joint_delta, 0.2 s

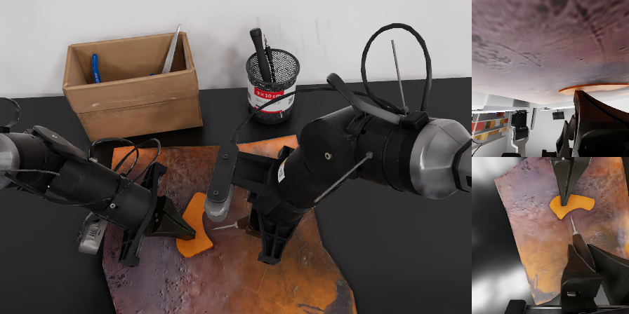R joints 40 108 -73 13 37 -45, 321 0 74, 18 31 -93, 96 -25 11, 22. L joints -9 121 -66 -57 56 -40, 336 102 23, -8 -70 -71, 97 -21 9, 0. Camera 40 30 575, 61 -1 -79, -4 -100 -2

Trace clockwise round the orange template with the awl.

R505486529491492510478 L503524514517468507500
